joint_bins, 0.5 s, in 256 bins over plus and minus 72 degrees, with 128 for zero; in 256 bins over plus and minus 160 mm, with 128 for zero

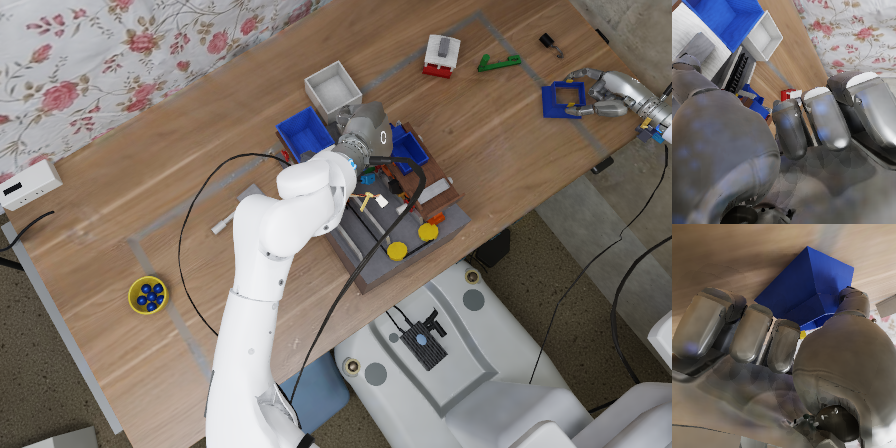R joints -70 -47 8 -44 -4 49 8, 442 -531 33, 43 57 -70, -80 60 0, 58, tips -69 -128 238, -66 -200 239, -29 -143 139, -8 -143 134, 11 -149 126. L joints -14 49 56 -103 59 -56 -19, 568 41 316, 66 12 -74, 21 -98 2, 92, tips -78 116 219, -80 227 219, -33 153 124, -12 156 120, 8 161 112. Camera 275 271 1205, 20 -14 -97, -58 -81 0

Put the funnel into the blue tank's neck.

117 126 133 112 133 119 129 39 128 128 128 128 128 128 128 128 128 128 128 128 128 128 128 128 128 128 128 128 128 128 255 128 128 128 128 128 128 128 128 128 128 128 128 128 128 128
